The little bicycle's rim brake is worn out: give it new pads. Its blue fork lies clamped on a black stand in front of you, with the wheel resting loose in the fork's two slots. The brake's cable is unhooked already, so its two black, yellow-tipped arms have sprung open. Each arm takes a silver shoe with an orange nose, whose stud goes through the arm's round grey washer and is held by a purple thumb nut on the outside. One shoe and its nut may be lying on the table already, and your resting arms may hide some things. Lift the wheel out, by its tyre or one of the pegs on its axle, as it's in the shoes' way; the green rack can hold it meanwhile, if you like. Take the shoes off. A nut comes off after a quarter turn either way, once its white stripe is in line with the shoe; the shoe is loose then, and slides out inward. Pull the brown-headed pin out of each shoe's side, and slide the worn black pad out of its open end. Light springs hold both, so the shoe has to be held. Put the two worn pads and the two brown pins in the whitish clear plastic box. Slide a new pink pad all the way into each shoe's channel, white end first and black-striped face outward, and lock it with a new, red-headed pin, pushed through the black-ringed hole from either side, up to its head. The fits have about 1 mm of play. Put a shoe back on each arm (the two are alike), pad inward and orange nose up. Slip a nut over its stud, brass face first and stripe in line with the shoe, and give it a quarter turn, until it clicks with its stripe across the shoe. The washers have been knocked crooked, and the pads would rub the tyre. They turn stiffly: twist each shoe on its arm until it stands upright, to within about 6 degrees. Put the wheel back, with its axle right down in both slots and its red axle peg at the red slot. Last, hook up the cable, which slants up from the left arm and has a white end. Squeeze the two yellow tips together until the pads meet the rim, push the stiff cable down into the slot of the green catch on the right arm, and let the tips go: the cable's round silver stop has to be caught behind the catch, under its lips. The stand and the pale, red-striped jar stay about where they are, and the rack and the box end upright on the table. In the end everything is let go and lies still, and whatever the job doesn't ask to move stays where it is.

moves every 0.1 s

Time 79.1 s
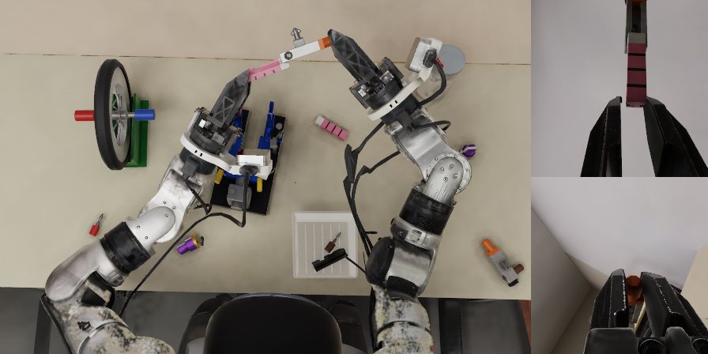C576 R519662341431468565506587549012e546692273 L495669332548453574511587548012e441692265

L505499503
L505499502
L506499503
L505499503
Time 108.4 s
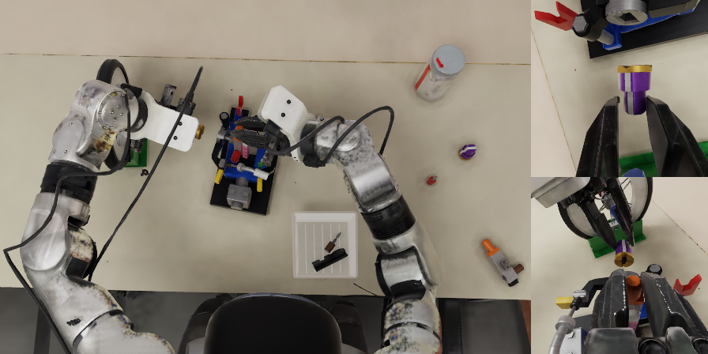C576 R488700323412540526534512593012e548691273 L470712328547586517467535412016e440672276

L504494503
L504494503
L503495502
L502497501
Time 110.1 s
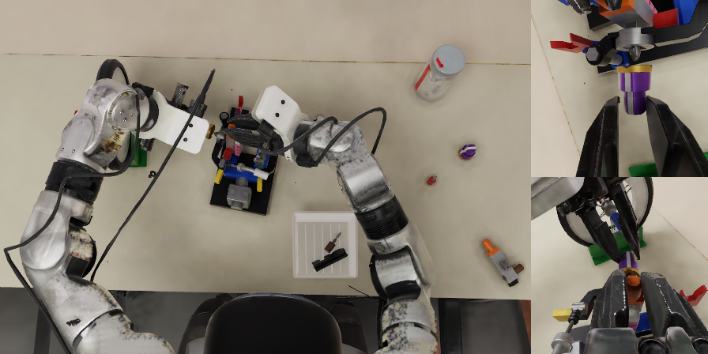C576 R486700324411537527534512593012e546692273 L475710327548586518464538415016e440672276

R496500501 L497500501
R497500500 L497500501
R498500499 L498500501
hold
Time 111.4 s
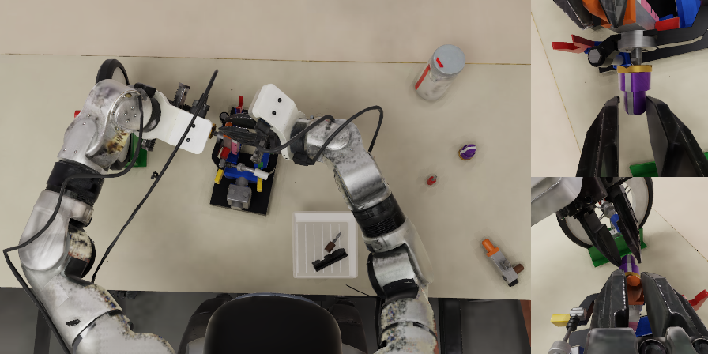C576 R485700324411537527534512593012e546691273 L475710327547586519464538415016e439672276

L508502496
R499501501 L509502496
L506501498
L503501499
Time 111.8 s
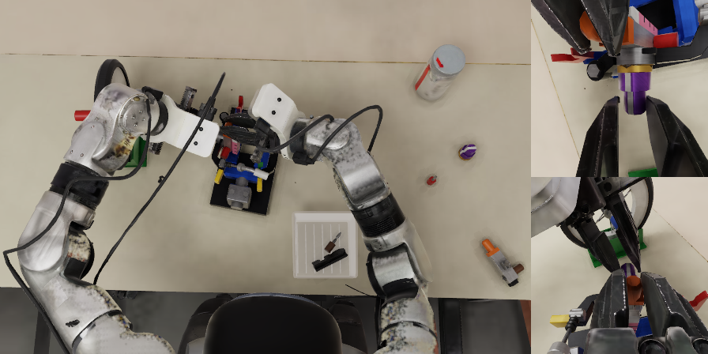C576 R485700324411537527534512593012e545691273 L477710327547586519465538414016e439672275

L501501499
L501501499
L502501499
hold
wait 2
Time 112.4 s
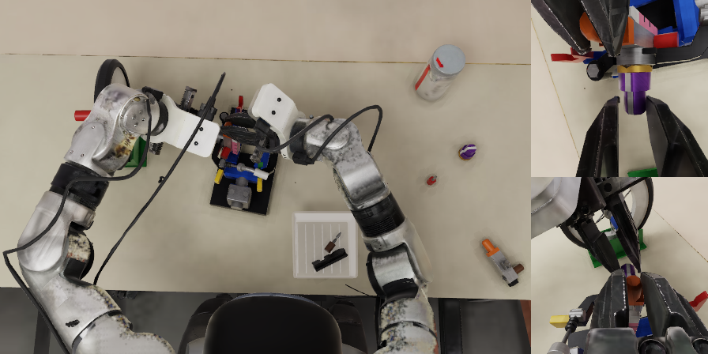C576 R485700324411537527534512593012e545691273 L477710327547586519465538414016e439672275

R500500500 L500500500
hold
hold
hold
R499500501500500501490 L501500500
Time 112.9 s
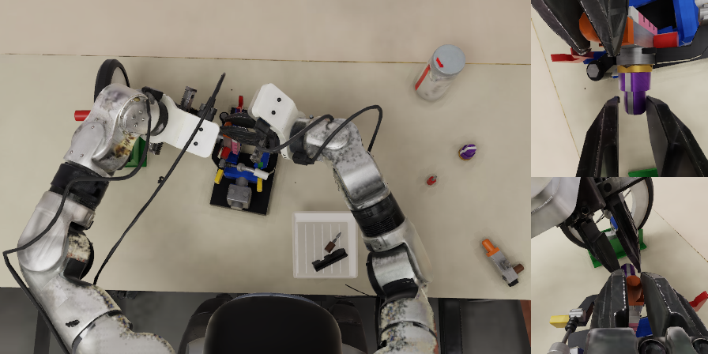C576 R485700324411537527534512593012e545691273 L477710327547586519465538415016e439672275

R498500501501500502490 L502500499
R498500501 L502500499
L502500499
L502500499
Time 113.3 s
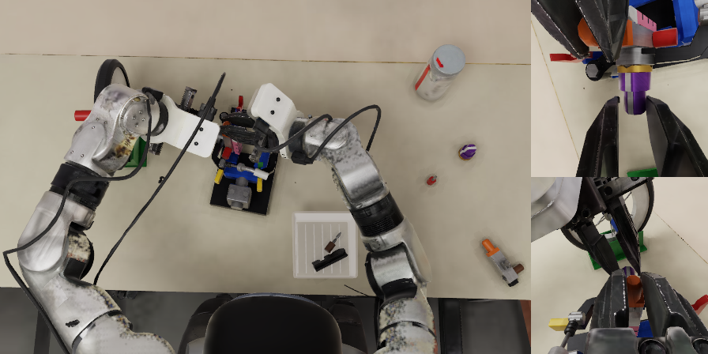C576 R484700324411536527533512594012e545691273 L477710326547586519465538414016e439672275

L502500499
R500500501499500501490 L502499500508501497490
R500501501497500501490 L502499500516501494490
R501501501496500502490 L503498500521502493490
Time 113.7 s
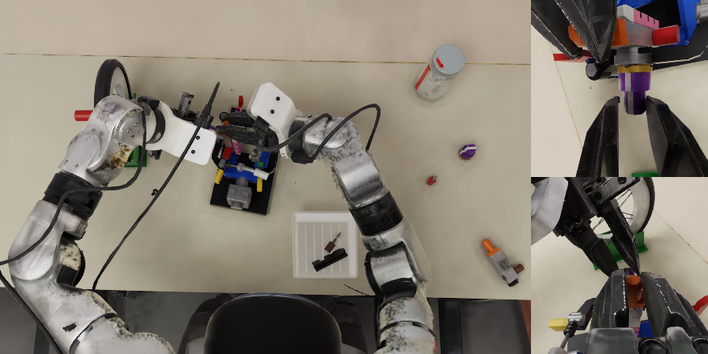C576 R484700324410536526532513594012e545691274 L477711326551581528468548419016e436673272

R501500501495500502490 L503497500522502493490
R501500502495501502490 L503497500523502493490
R501501502495501502490 L503497500523502493490
R501501502495501502490 L503497500523502493490
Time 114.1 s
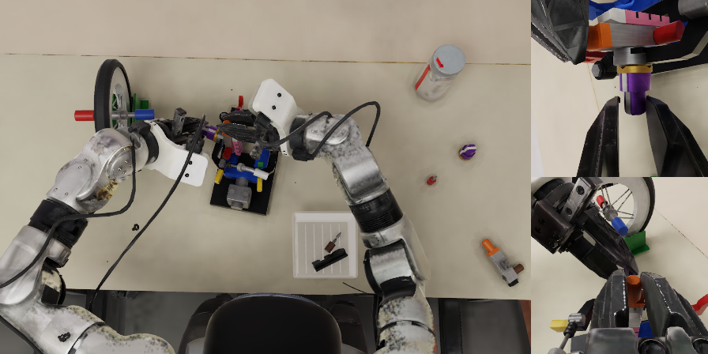C576 R484700325410536525532517593012e544690274 L478711327558566548473571435015e431675264

R501500502495501502490 L503497500523502493490
R502501502494501502490 L502497500523502493490
R502501502494501503490 L502497500523501493490
R502501502494501503490 L502497499523501494490
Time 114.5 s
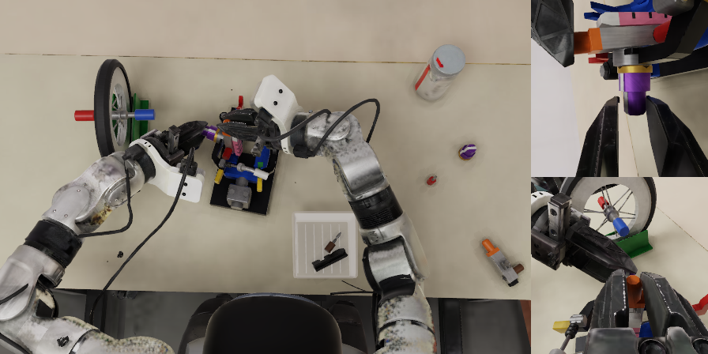C576 R484700325409535523531522592012e544690275 L478710327564545563481588456016e428677259

R502501502495501502490 L502497499524501494490
R502501502495501502490 L501498499524502494490
R502501502495501502490 L501498499523502493490
R502501502494501502490 L501498499523502494490
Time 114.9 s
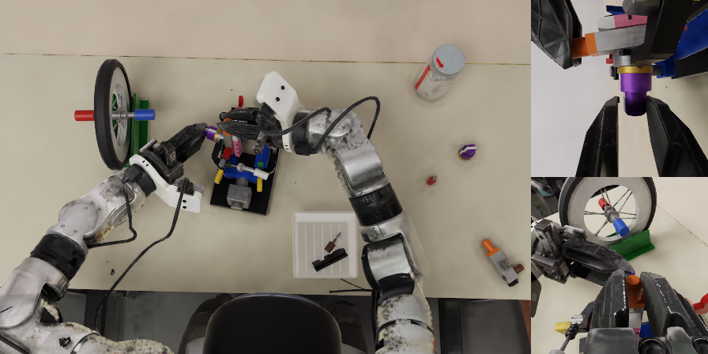C576 R484700325408534521531526591012e543689275 L478710327567520572490598482016e429682257

R502501502494501502490 L501498499523501494490
R502501502494501502490 L501499499523501494490
R502501502495501502490 L501500498522501494490
R502501502494501502490 L501499498523501494490
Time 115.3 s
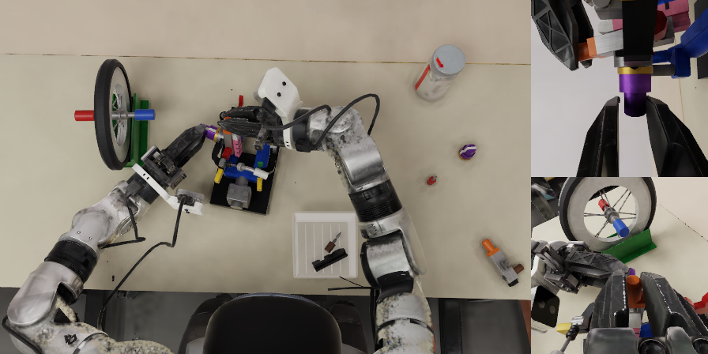C576 R484700326408534520531530590012e543688276 L478710327567494574499600509015e432688257

R502501502494501502490 L500500497523501494490
R502501502495501502490 L500500497515502496490
R502501501497501502490 L500501497507502499490
L501501497
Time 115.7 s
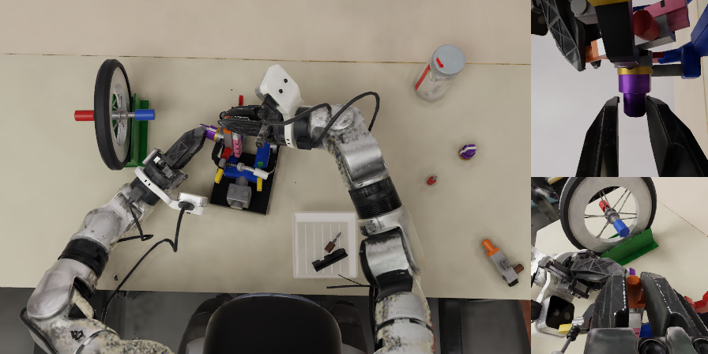C576 R484700326408533519530534589012e542687277 L478709327567479571505597524016e436692259

L501501498
L501501498
L501501498
L501501498
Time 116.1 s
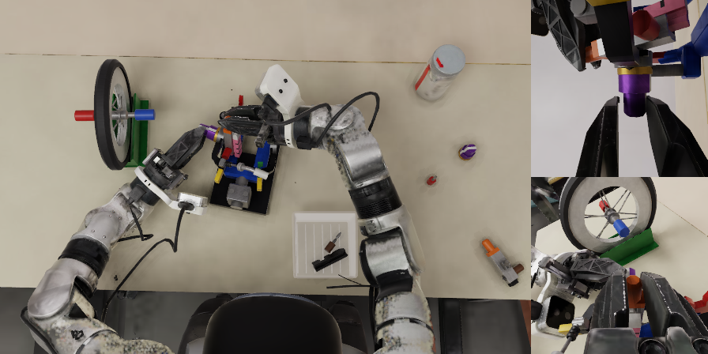C576 R484700326408533519530534589012e542688276 L478709327567478571505597525016e436692259

L501501498
R501500500500502504490 L501500499
R502500500502503508490 L501500499499501499490
R503500500503504510490 L501500500
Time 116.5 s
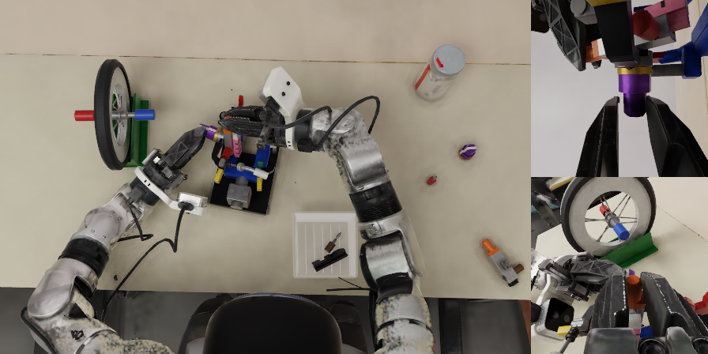C576 R484700326406528521530533589012e543689275 L478709327567478571505597525016e436692259

R503500500504504511490 L501500500499501498490
R502500500502502507490
R502500500500501504490
R502501500
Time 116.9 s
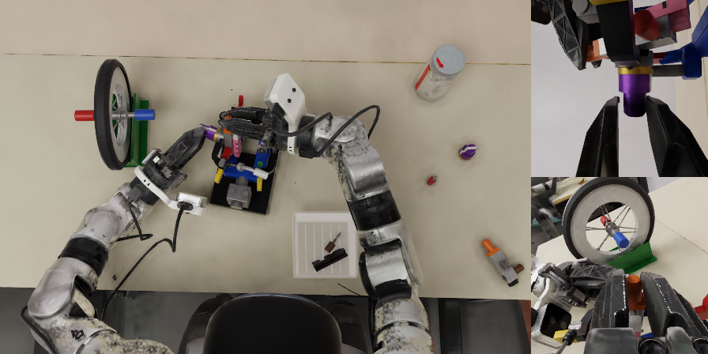C576 R484700326405521524530532590011e543692273 L478709327567478571505597525016e436692259

R502501500
R502501500
R502501500
hold
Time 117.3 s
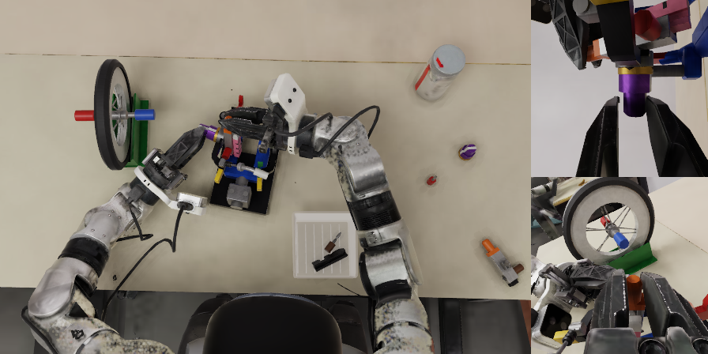C576 R484700326405521524530532590011e543692273 L478709327567478571506597525016e436692259

hold
hold
hold
hold
R501501500500500500514
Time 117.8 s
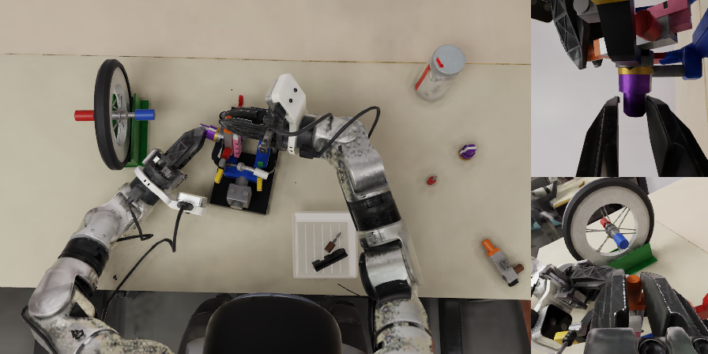C576 R484700326405520524530533590013e543692273 L478709327567478571506597525016e436692259

R501501500500500500509
R501501500500500500505
R500503499
R500502499
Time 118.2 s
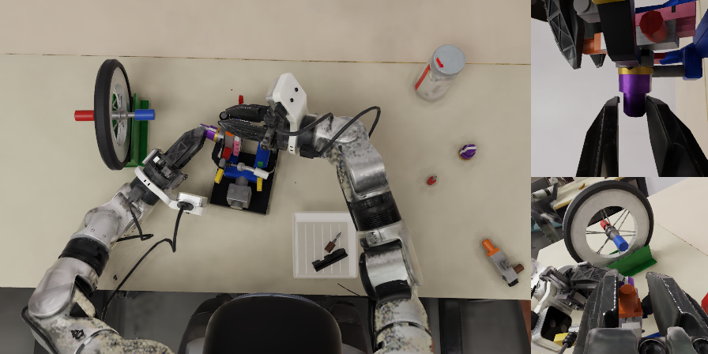C576 R485699327405519525530533590020e543692273 L478709327567477571506597525016e436692259

R500502499
R500502499
hold
R500502499497498492500
R500503499494496485500
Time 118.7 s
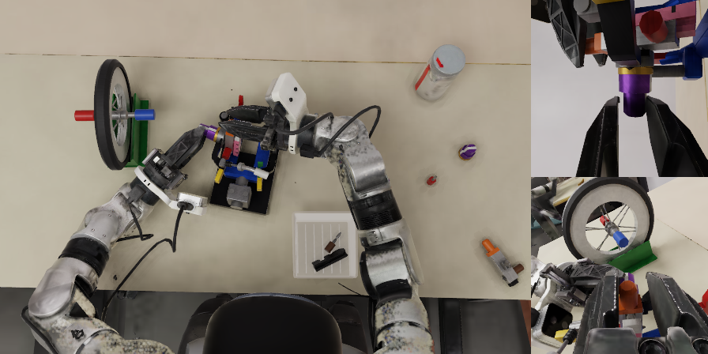C576 R485700326406524523530534589020e543691274 L478709327567477571506597525016e436692259

R501503498493495480500
R502506498492495478500
R503508499491495478500
R503508499491496478500
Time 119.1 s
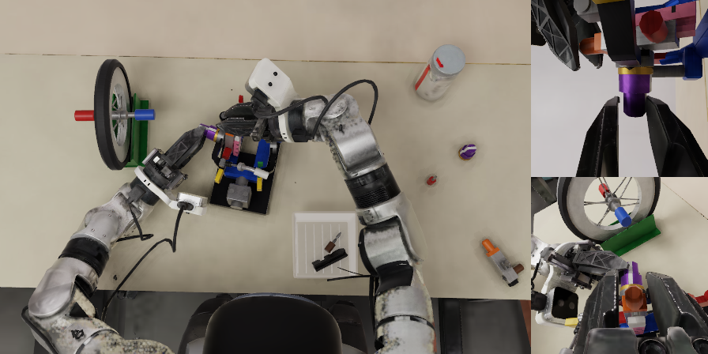C576 R484700326413548512531535588020e541682280 L478709327567477571506597525016e436692259

R504507500494498485500
R503506500497499492500
R502503501
R501499502
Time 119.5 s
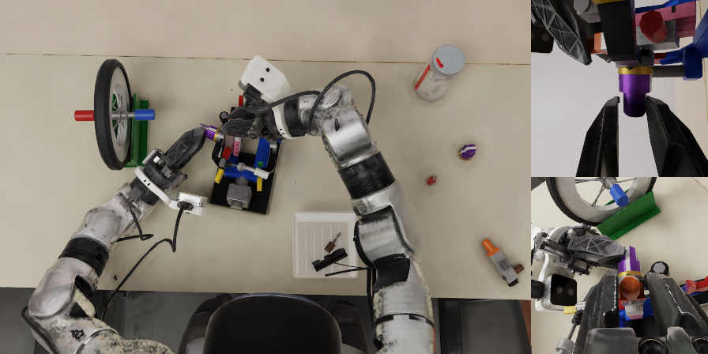C576 R485702325418556508533537587020e539677282 L478709327567477571506597525016e436692259

R500497502502500500480
R500497503502501500480
R500497502501500500484
R500498502501500500484
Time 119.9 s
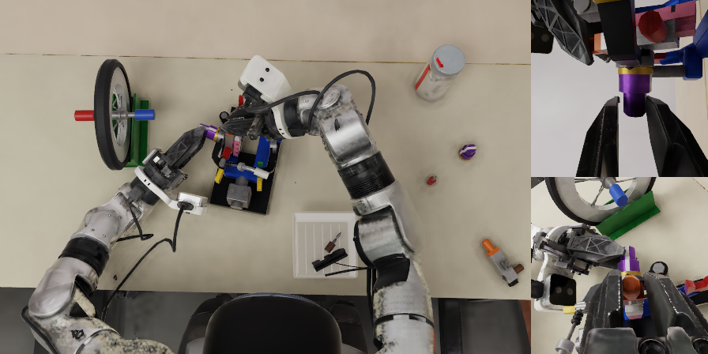C576 R485702325418557508534536587016e539677282 L478709327567477571506597525016e436692259

R500498502501500500484
R500498501
R500498501
R500498501
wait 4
R500499501500500500514
R500499501500500500505
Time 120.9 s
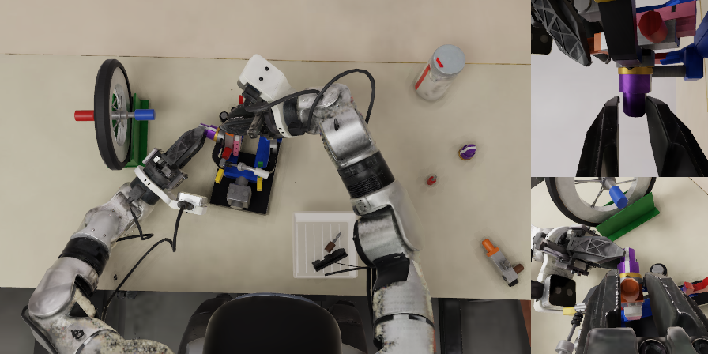C576 R485701326418556509533534588021e539677282 L478709327567477571506597525016e436692259

hold
R502505498
R501505497
R501505498
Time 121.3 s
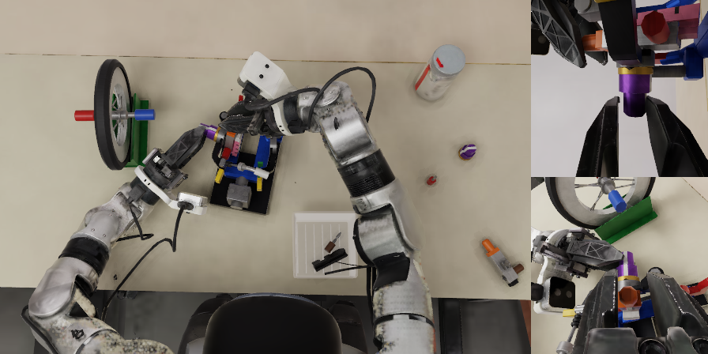C576 R485701326418557509534535588020e539677282 L478709327567477571506597525016e436692259

R500504498
R500501498502500502500
R501499498505500503500
R501496499508499505500
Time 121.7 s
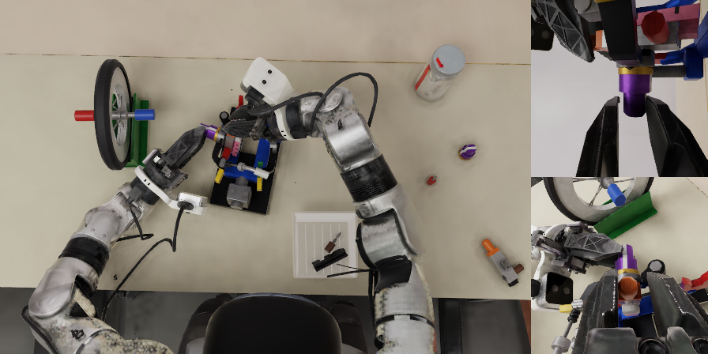C576 R486702325417555511534533588020e541679281 L478709327567477571506597525016e436692259

R500492500509499505500
R499493500506499504500
R498494500503499503500
R498496500
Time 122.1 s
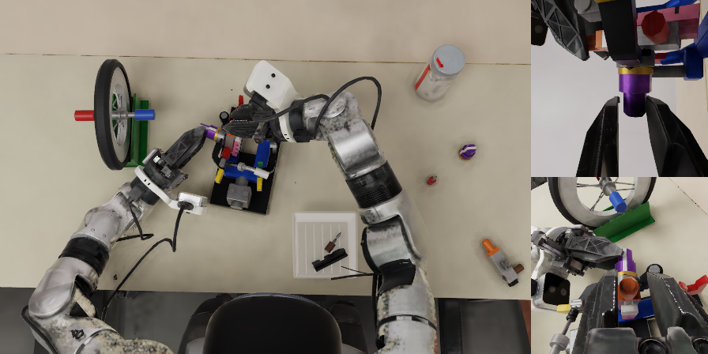C576 R486701326416552513532528590020e542681280 L478709327567477571506597525016e436692259

R499497500
R499498499500500501479
R499499499500500501479
R500499500500500500489
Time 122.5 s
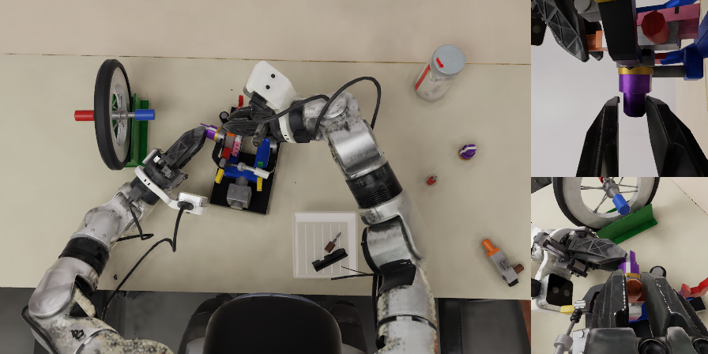C576 R486701325415551513531529591012e542681280 L478709327567477571506597525016e436692259

R500499500500500500489
R500500501500500500489
L500501500493500502490
L500501500487500504490
L500501500488500503490
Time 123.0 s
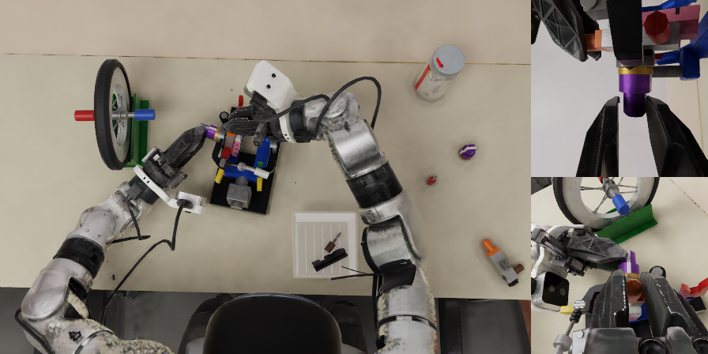C576 R486701325415551512531529591012e542681280 L478709327568485572503598517016e434691258

L500500500494500501490
hold
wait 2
R499500500500500499490
R498499501500501498490
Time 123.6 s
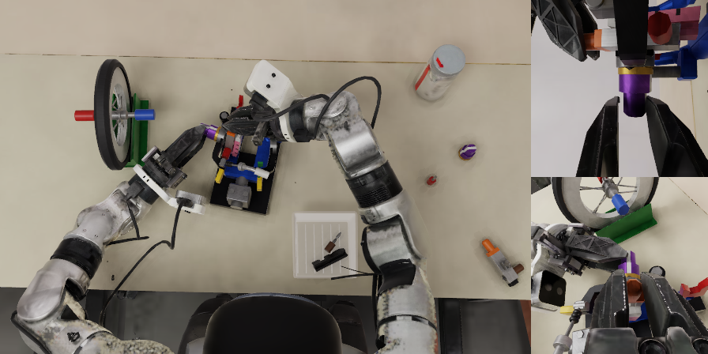C576 R486701325415552513531529590011e542681280 L478709327568488572503599514016e434690258

R497499501499501497490
R496499501
R498500501
hold
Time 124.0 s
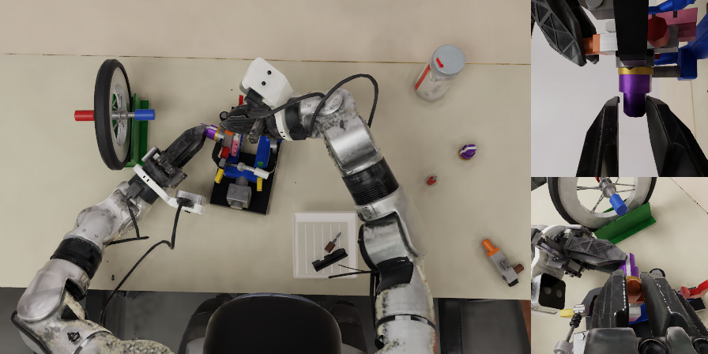C576 R485701326417554513533530590011e541680281 L478709327568488572503599514016e434690258

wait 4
L500500500
L501500500499499499490
L501500500492499501490
L500500500485500504490
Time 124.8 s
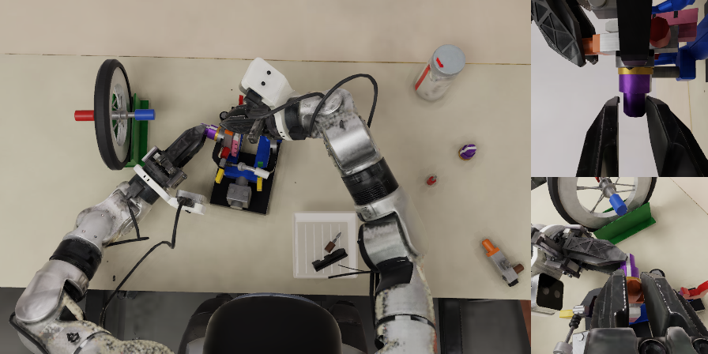C576 R485701326417554513533529590011e541680281 L478709327568492573502600509016e433689258

L501500499480500506490
L501500499478500506490
L501500500478500506490
L501500500478500506490
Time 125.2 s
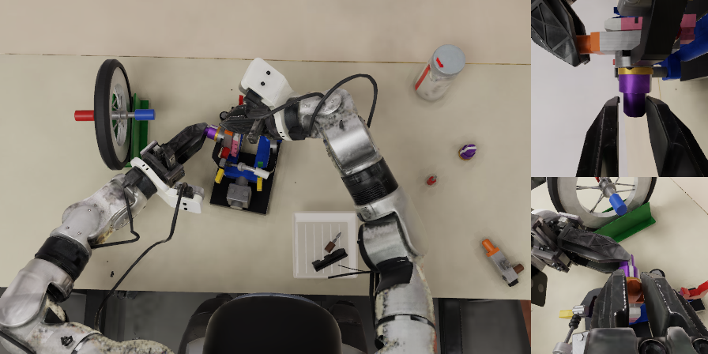C576 R485701326417554513533529590011e541680281 L478710327567517572493598484016e429683257

L500500500478500506490
L500500499478499506490
L500500499477499506490
L500500500477499506490
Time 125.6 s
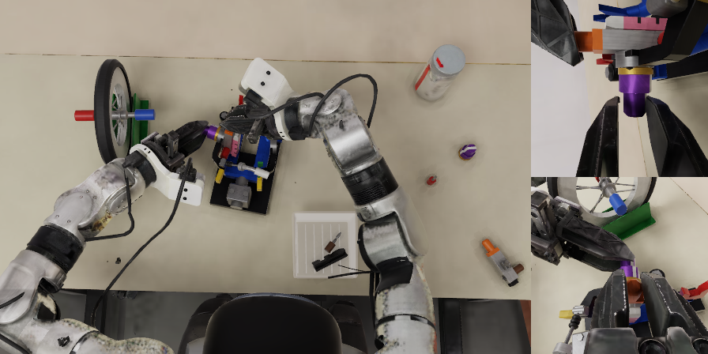C576 R485701326417554513533529590011e541680281 L478710327564542564483589459016e428679259

L500500500485499503490
L499500500493499500490
hold
hold
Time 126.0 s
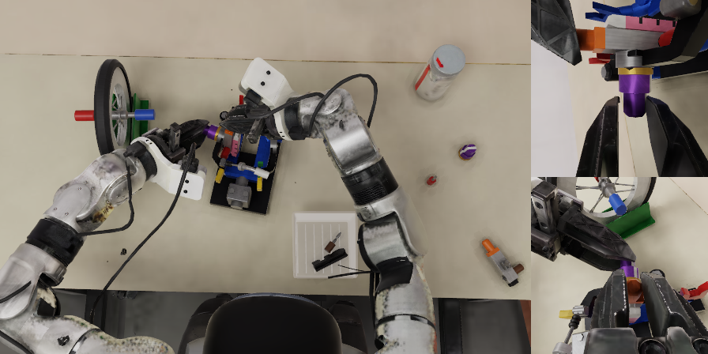C576 R485701326417554513533529590011e541680281 L478710327563549560481585451016e429677260

hold
hold
R499499499505500501490 L499499500493500502490
R499498498510500502490 L499499500487500504490
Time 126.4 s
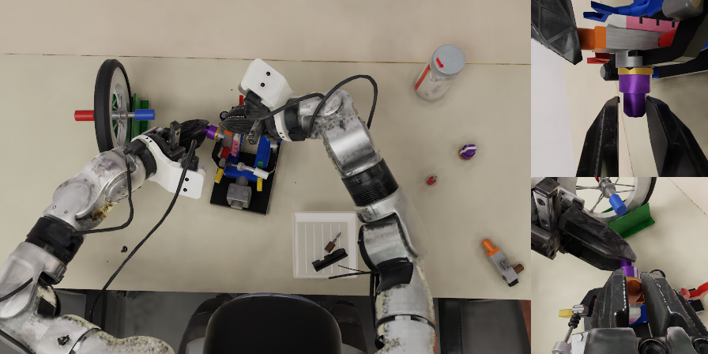C576 R485701326417553515533527591011e542681280 L478710327562553558479582447016e429677261

R499498497513501502490 L500500500483500505490
R498498497514501502490 L500500500482499505490
R497498496514501502490 L499500500482499505490
R497498496514501502490 L499501500482499505490
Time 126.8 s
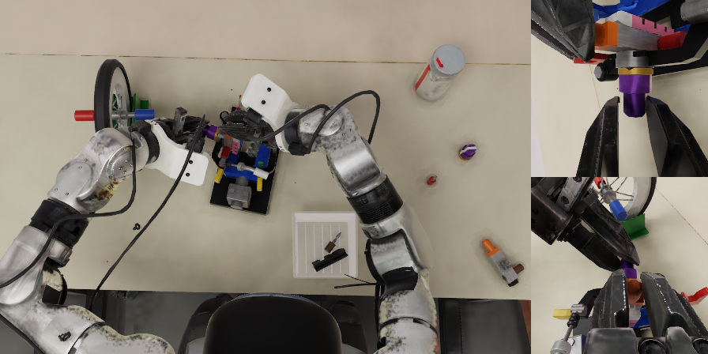C576 R485700324416549523533513593011e544686277 L478710327557569544473567431016e432675266

R497498496513501501490 L499501500482499505490
R497499496513500500490 L499501500482498505490
R497499496513499498490 L499501500481498505490
R497499496513499497490 L499501500481498506490
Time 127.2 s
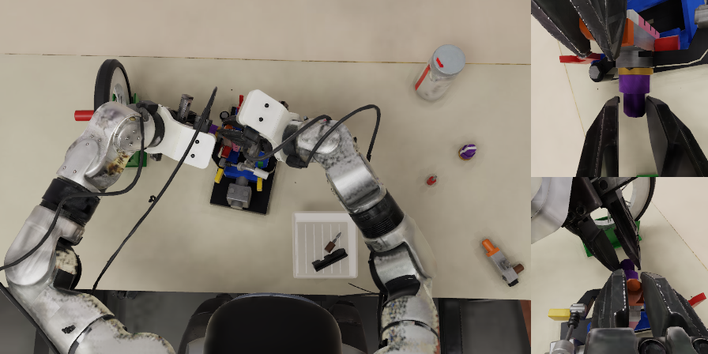C576 R484700323416546530533499594011e546689274 L478710327551581528468548418016e436673271

R498500497508500498490 L499500501488499503490
R498500498504500499490 L499500501494499501490
hold
hold
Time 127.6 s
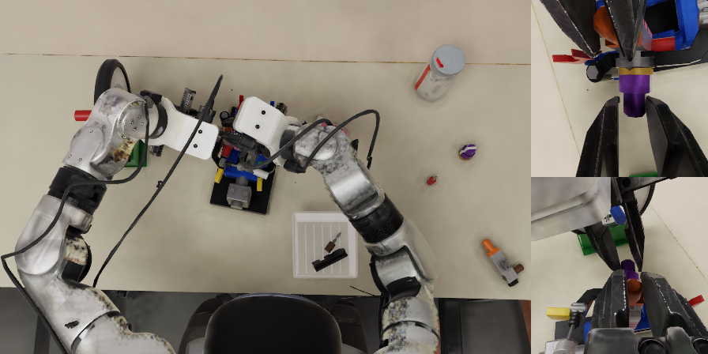C576 R484700323417546532533494594011e547690274 L478710327549584521467541415016e438673274

hold
hold
R500500500501500500518 L500500501500499500514
R500500500500500500518 L500500500500500500514
R501501500499500500513 L499500500500500500511
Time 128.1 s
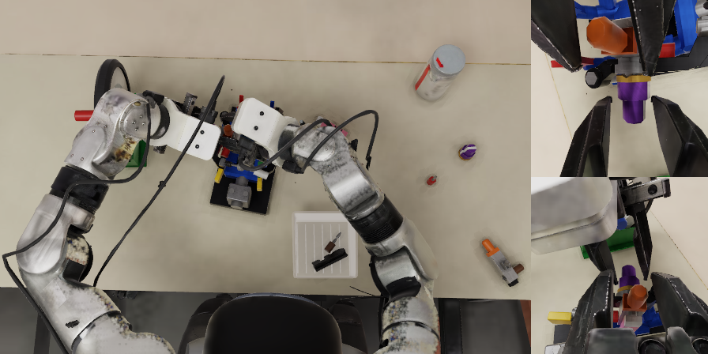C576 R483699323417545533533492594027e546690274 L479711326550584520466540415027e439673274

R503503501 L497500501
R503503501 L496499502
R502502501 L496500502
R502501501 L497500501
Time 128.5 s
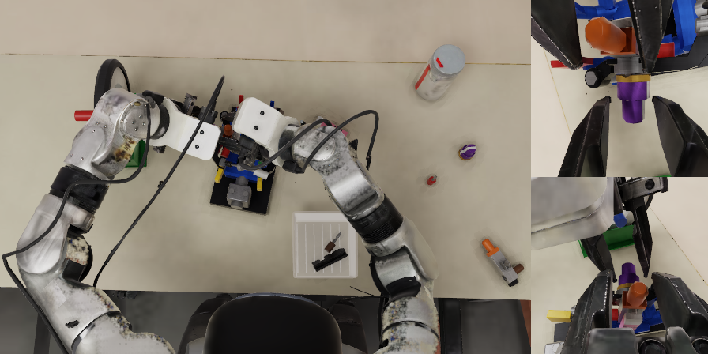C576 R483699323417545533533493594028e547690274 L479711326550584520466540415028e438673274

L497500501
L498500501
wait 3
R513494497500501500510 L492490496
R526488493500501500510 L485480492
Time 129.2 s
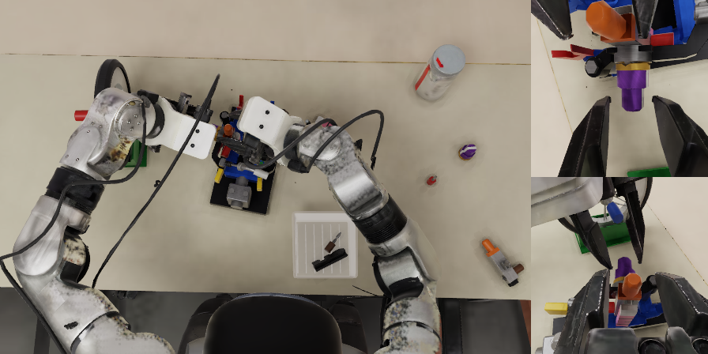C576 R487699323418546534535493593035e548690273 L476709326548585522467540415028e437672273

R521488492499500501505 L490482491
R520492498497502502500 L496497484
R527497506495506502500 L495510476
R537499511493509502500 L493516470
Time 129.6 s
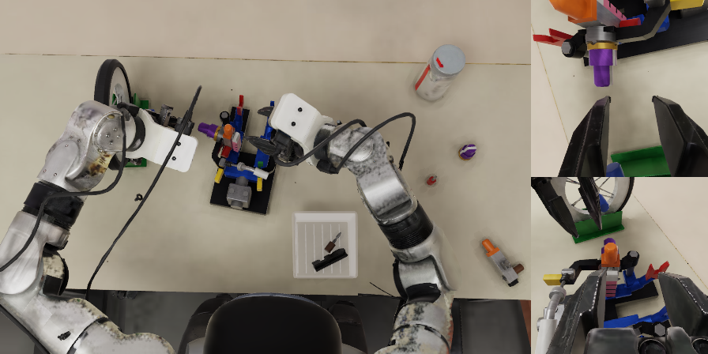C576 R497697324420547537540496591037e554689271 L470709320547585521468539414028e432670268

R524499507495506502500 L500508480500502498500
R524500508495506503500 L505501492501503498500
R530502509494507502500 L506498499501502498500
R538502512493510502500 L503499499
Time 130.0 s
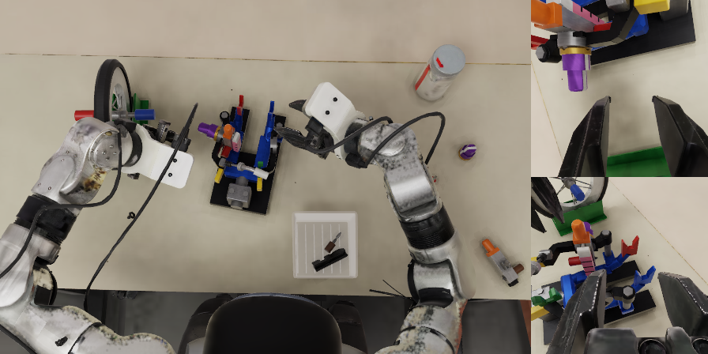C576 R508697327423548542548502587037e559688270 L470711317549585521467540415028e430670265

R525500508495506502500 L503499499
R526502505495506502500 L503499499
R532504504494508501500 L502499499
R540505504494510501500
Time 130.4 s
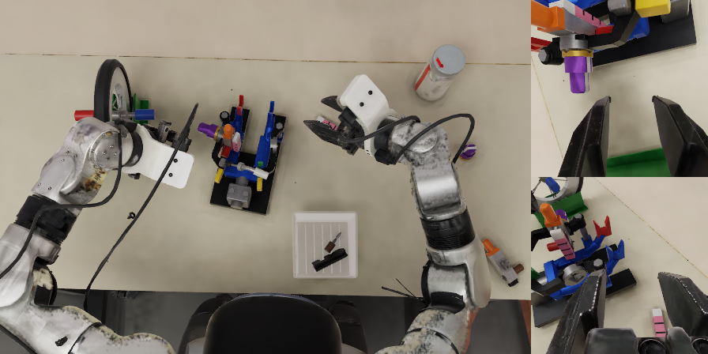C576 R519698329427550546557507582037e563687268 L471711317549584521467541415028e430670265

R527503502495506501500
R527504499496506501500
R532506497495507500500
R539507495495509499500
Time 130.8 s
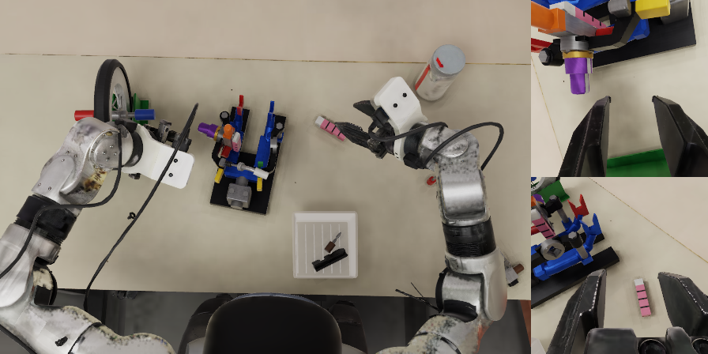C576 R531700328432553550564512576037e567686264 L471710317549584521467541415028e430670265

R526504496497506500500
R526505494497505500500
R530506491496506499500
R538508489496508498500
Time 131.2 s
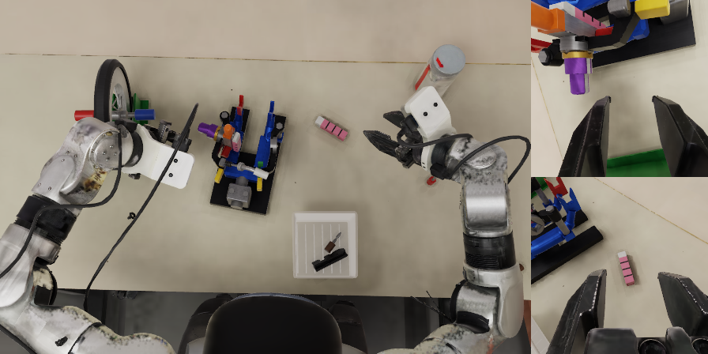C576 R542703325437557552570514570037e571685260 L471710316549584521467540415028e430670265

R525505492497505499500
R524503490498504498500
R529505486497505497500
R537508482496507496500
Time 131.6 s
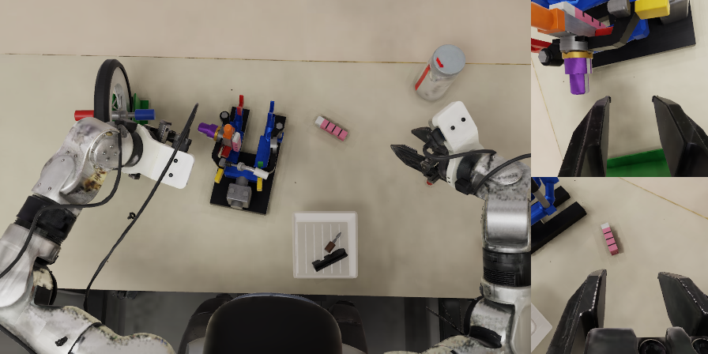C576 R552706321443562553576515564037e575684254 L471710316549584521467540415028e430670265

R524503489498504498500
R523501488499504497500
R527504483498504496500
R535506478497505495500
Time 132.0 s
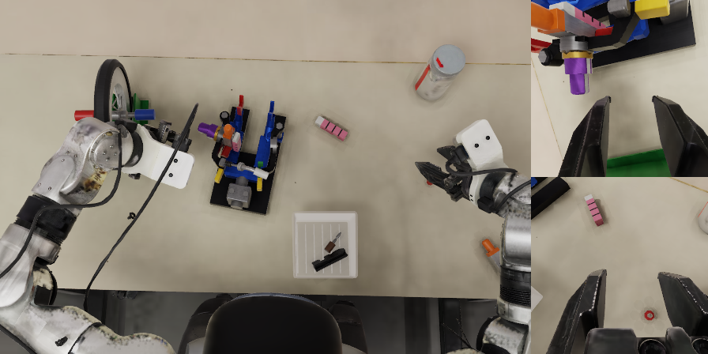C576 R562709314449567554580514559037e578683248 L471710316549584521467540415028e430670265

R523501486499503497500
R522501485499503497500
R526504480498503495500
R532506474497504494500
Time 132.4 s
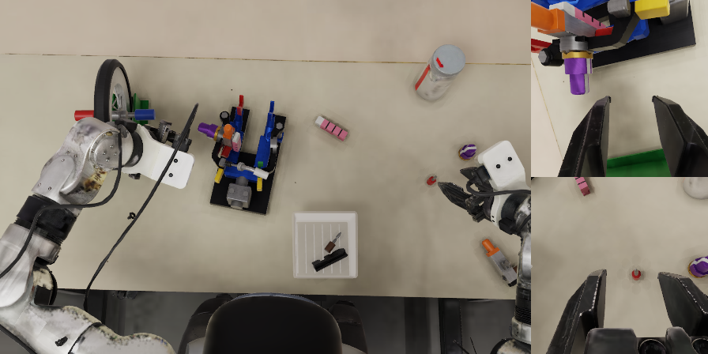C576 R571712307454572553583512555037e580681241 L471710316549584521467540415028e430670265

R522502484499502496500
R521502483499502495500
R525505478498502493500
R531509471496503491500
